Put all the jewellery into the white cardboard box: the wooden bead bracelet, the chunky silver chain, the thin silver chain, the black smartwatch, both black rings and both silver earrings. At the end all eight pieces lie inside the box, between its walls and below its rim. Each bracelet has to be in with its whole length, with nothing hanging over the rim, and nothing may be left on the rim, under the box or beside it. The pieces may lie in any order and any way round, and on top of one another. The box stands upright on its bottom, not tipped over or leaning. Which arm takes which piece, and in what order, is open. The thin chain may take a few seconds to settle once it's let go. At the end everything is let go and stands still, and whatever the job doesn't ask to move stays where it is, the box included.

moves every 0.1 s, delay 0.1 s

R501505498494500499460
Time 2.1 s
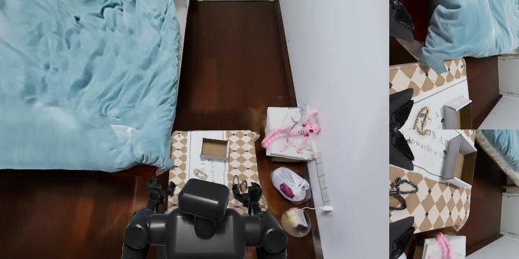C565 R571828317492561579599498512082e579756189 L455827321513558581599501483082e436755191

R501511495488500499460
R501508499485499499460e523521522
R502508500484499498460e525529532
R503506503484498496476
R501507503483499498487
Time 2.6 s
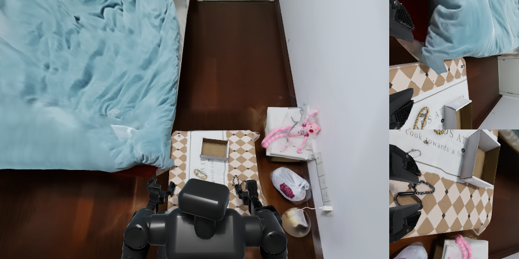C565 R571836312494582557599498513031e585765200 L455827321513558581599501483082e436755191

R501505505483500498494
R502505506484500498500
R500507506484499498500e555513570
R511512500479500496500e566503576
R512511498474500496500e566498584
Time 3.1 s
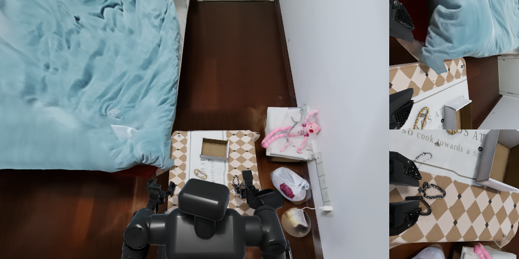C565 R568841312494592538599500516026e591778222 L455827321513558581599501483082e436755191

R516509499473501495500e568490587
R520506499474502495500e564484581
R526506497475502494500e558479573
R527508495476503494500e547477563
R524511496481502494500e532480549
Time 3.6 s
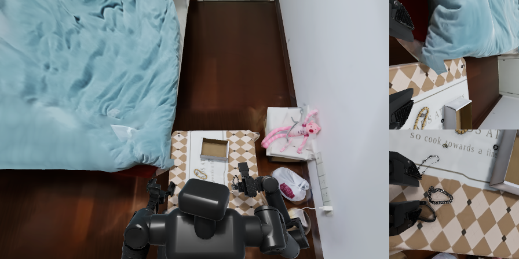C565 R569844311495599510599503516026e608775243 L455827321513558581599501483082e436755191

R512511499489500495500
R500507498494499499500
R500503500e508492510
Re508492505
hold
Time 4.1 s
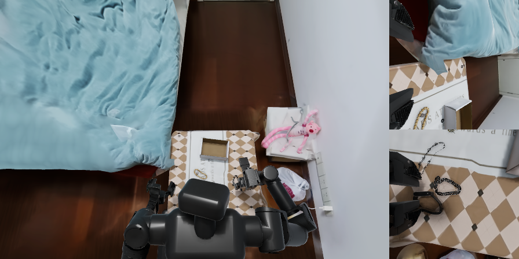C565 R572847311499600499599501515026e615770255 L455827321513558581599501483082e436755191

hold
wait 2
R503505500
R507511500
R506514499e508493503
R502513498e510490506
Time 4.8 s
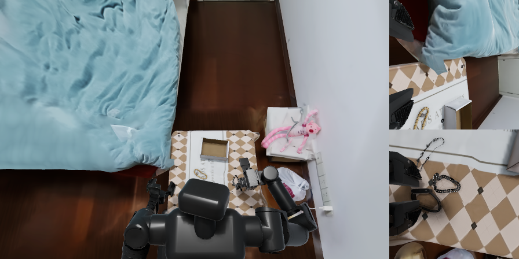C565 R573850311498600500599502515026e616770255 L455827321513558581599501483082e436755191

R502510499
R500508498
R501508499
R500508499e503496504
R499509498e504496505
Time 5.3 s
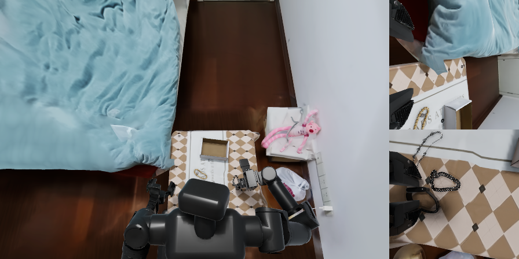C565 R573854311499600500599501515026e618768257 L455827321513558581599501483082e436755191

R502507499
R501503499
hold
hold
hold
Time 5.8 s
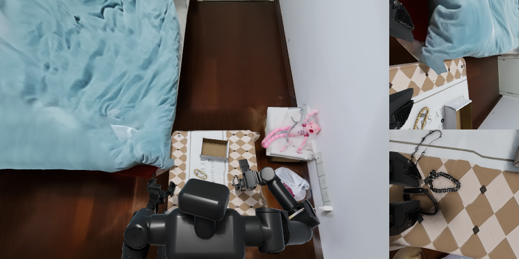C565 R574856311499600499599501516026e618767258 L455827321513558581599501483082e436755191

R501501499
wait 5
R500500500500500500494
R500500500500500500494
R500500500500500500488
R500500500500500500488
R500500500500500500489
R500500500500500500491
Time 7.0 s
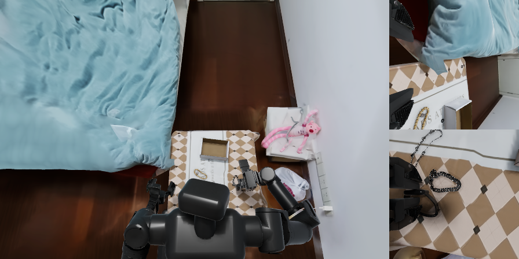C565 R574856311499600499599501516012e618767258 L455827321513558581599501483082e436755191

R500500500500500500493
R500500500500500500494
R500500500500500500495
R500500500500500500495
R500500500500500500504
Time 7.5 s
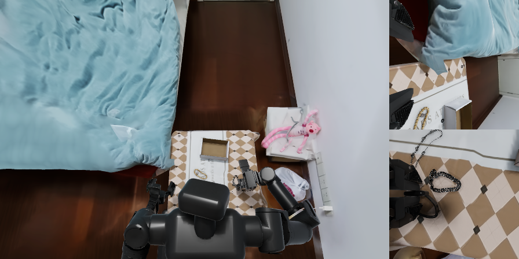C565 R574856311499600499599501516011e618767258 L455827321513558581599501483082e436755191

hold
hold
hold
R499490503
R497480505
R491470517
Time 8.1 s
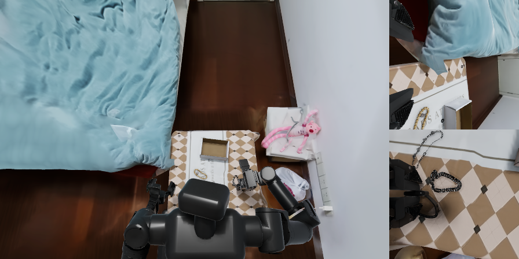C565 R573852312499600499599501515011e619766260 L455827321513558581599501483082e436755191

R485467525
R481468533503500500500e501489533
R479472534e500487536
R482477532
R482483531502499500500
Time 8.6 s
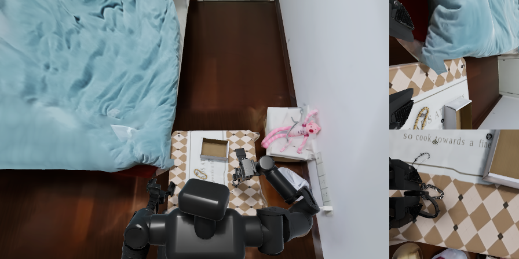C565 R565838326500600501599500515011e618762273 L455827321513558581599501483082e436755191

R481487530
R480489530e491489532
R480491531501500501500e492486534
R483492533502499500500
R480495532
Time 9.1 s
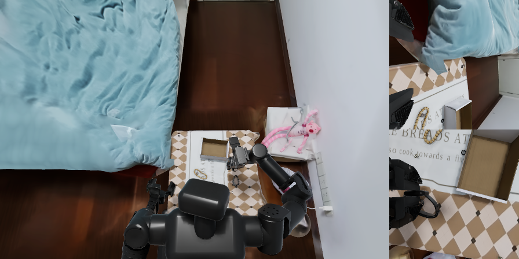C565 R556833341499600503599501515011e611759288 L455827321513558581599501483082e436755191

R479496531502500501500
R481498531e484486529
R480500531e483482531
R482502533
R481505531501499500500
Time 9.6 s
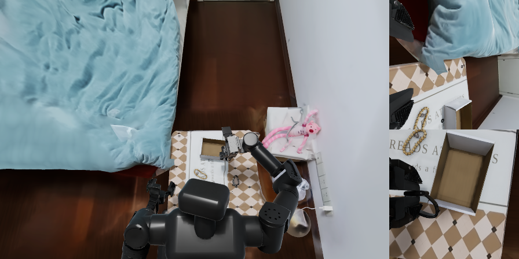C565 R546832357498600505599501515011e600755301 L455827321513558581599501483082e436755191

R483512528
R484517527501500500500
R486523521
R489525516501500500500
R494518508
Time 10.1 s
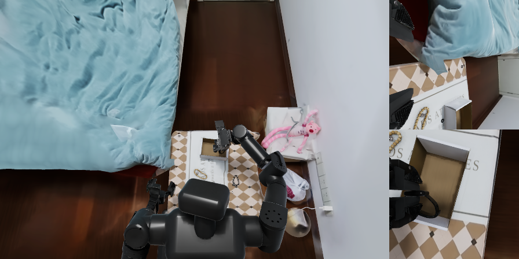C565 R538842369498600508599501516011e587754310 L455827321513558581599501483082e436755191

R497516503
R497516503
R496516501
R496513501
R497510501
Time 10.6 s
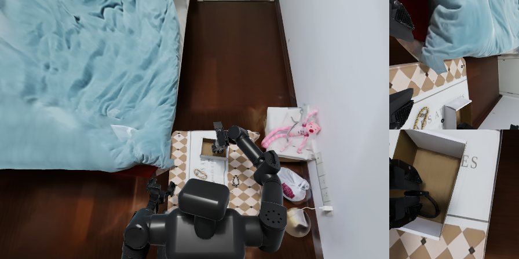C565 R537849371498600508599501516011e581754311 L455827321513558581599501483082e436755191

R498508501
R497507501
R497507501
R497507501
R497506501
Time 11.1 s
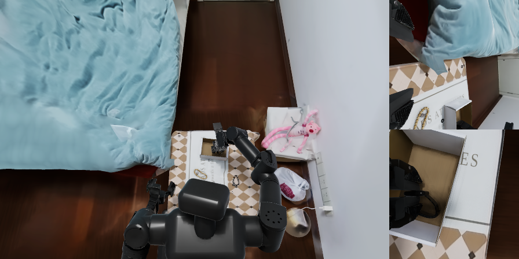C565 R537853371498600508599501516011e578754312 L455827321513558581599501483082e436755191

R497503500
R497501500
R497500500
R497500500
R497500500
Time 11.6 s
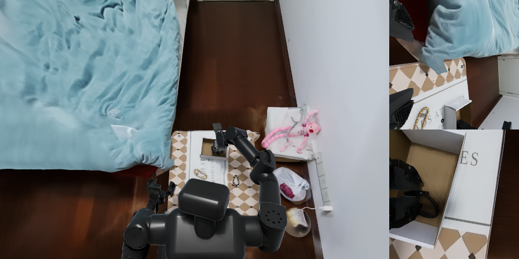C565 R537854372498600507599501516011e577754312 L455827321513558581599501483082e436755191

R497499500
hold
hold
hold
R499499500500500500514
R499499500500500500511
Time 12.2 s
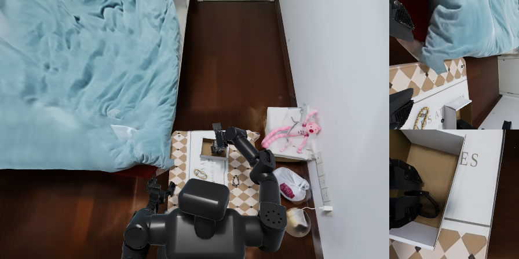C565 R537854371498600507599501516012e577754312 L455827321513558581599501483082e436755191

R500497500500500501509
R500495500
R501485497500499500500
R499475494500498499500
R493468487500491499500
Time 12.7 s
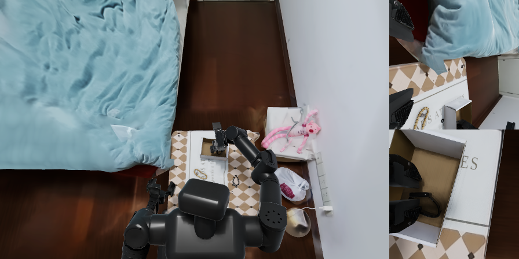C565 R536848370498600507599501517021e580753312 L455827321513558581599501483082e436755191

R488466480499485500500
R484473475499483500500
R485480475500483499500
R484496471499481499500
R484509469498480498500
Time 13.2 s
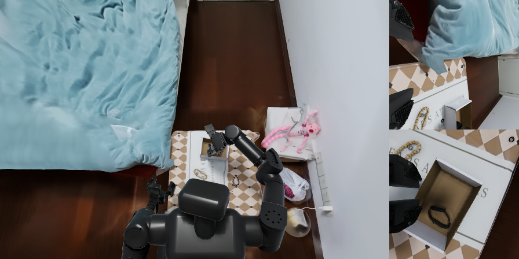C565 R528836359497600505589500545021e583752311 L455827321513558581599501483082e436755191

R483515468498480498500
R482516468498480499500e493496504
R484518469498480499500e494494506
R487517472499480497500
R485517470499481498500
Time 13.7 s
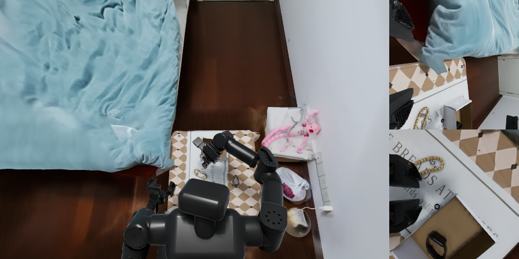C565 R520844344498600502568500573021e580752313 L455827321513558581599501483082e436755191

R485516472499483499500
R491512480498489499500e493493506
R493510483498493499500e494490507
R496508490501493498500
R495509486500493499500
